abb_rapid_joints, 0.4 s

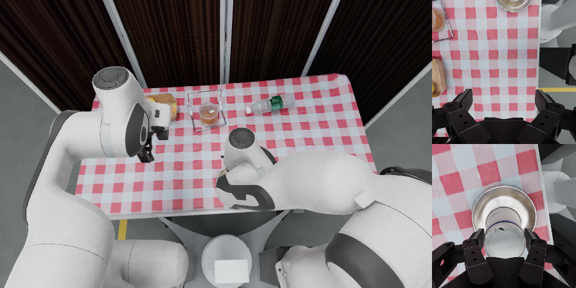R joints 17 -4 22 -159 4 155 91, 307 -10 107, 1 1 -100, -98 19 -1, 55. L joints 1 -42 1 -153 0 112 45, 331 253 326, 1 -1 -100, -100 -2 -1, 85. Camera -3 44 1066, 42 2 -91, 2 -100 -1
T_ROB_R: MoveAbsJ [17.3,-4.5,21.7,-158.6,3.8,155.0,90.9], vmax, fine, tool0;
T_ROB_R: g_MoveTo 55.4;
T_ROB_L: MoveAbsJ [0.6,-41.8,0.7,-153.0,-0.4,112.3,44.6], vmax, fine, tool0;
T_ROB_L: g_MoveTo 85.0;

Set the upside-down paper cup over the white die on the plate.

T_ROB_R: MoveAbsJ [16.1,1.3,21.3,-157.4,-1.6,158.5,94.0], vmax, fine, tool0;
T_ROB_R: g_MoveTo 54.9;
